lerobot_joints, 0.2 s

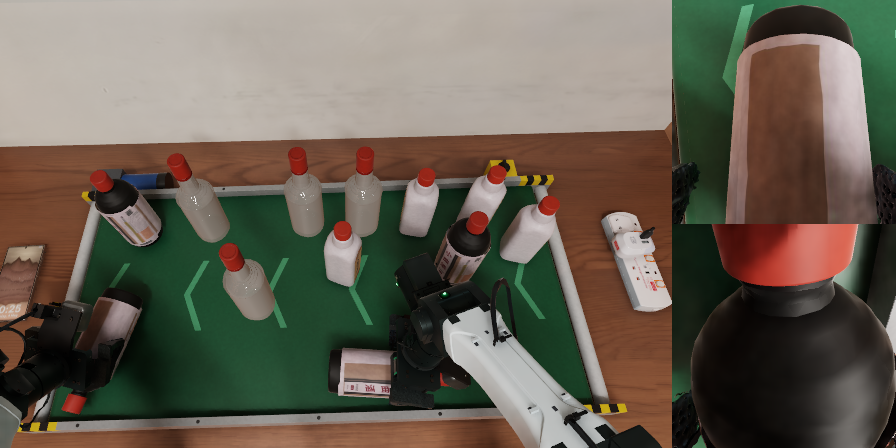R joints 19 89 55 -58 -19 114, 212 -120 82, -14 30 -94, -98 8 17, 95. L joints 44 81 40 -24 33 51, 273 393 91, 64 -13 -76, -23 -97 -3, 95. Camera 78 -37 843, 48 1 -88, -1 -100 -2
{"right_j1.pos": 19.4, "right_j2.pos": 89.2, "right_j3.pos": 55.0, "right_j4.pos": -57.9, "right_j5.pos": -19.3, "right_j6.pos": 114.4, "right_grip.pos": 100, "left_j1.pos": 43.8, "left_j2.pos": 80.7, "left_j3.pos": 39.5, "left_j4.pos": -23.9, "left_j5.pos": 33.5, "left_j6.pos": 51.2, "left_grip.pos": 99}

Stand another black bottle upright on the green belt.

{"right_j1.pos": 19.3, "right_j2.pos": 89.4, "right_j3.pos": 53.8, "right_j4.pos": -57.3, "right_j5.pos": -19.6, "right_j6.pos": 114.3, "right_grip.pos": 100, "left_j1.pos": 43.3, "left_j2.pos": 81.9, "left_j3.pos": 37.9, "left_j4.pos": -24.0, "left_j5.pos": 32.5, "left_j6.pos": 51.0, "left_grip.pos": 100}
